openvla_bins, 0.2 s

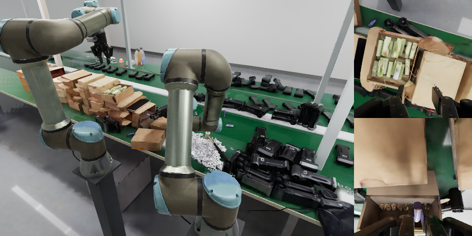R -150 -11 1247, -72 21 66, -54 41 -73, 13. L -439 -342 1246, 3 83 56, -96 -13 24, 44. Camera 710, 0 -87 -49

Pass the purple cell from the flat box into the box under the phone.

115 130 140 128 126 127 0 128 128 128 128 128 128 128
